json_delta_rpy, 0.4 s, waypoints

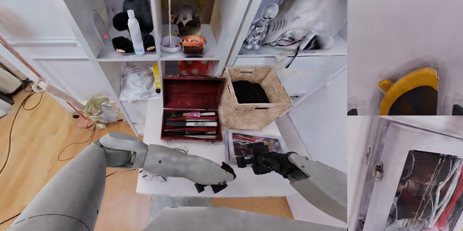R 325 -302 177, 34 -2 -94, 93 14 33, 80. L 240 -139 21, 0 1 -100, 91 42 0, 64. Base. Head 0 58. Camera 160 60 804, 53 0 -85, 0 -100 0

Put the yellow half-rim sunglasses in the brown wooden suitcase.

{"right": {"position": {"x": 0.2, "y": -0.4, "z": 0.4}, "rotation": {"roll": 0.3, "pitch": 0.4, "yaw": -0.2}, "grip": 0.88}, "left": {"position": {"x": 5.3, "y": -1.1, "z": -3.9}, "rotation": {"roll": 0.0, "pitch": 0.1, "yaw": 0.5}}, "base": {"forward": -0.1, "left": 0.1, "turn_left": 0.0}}
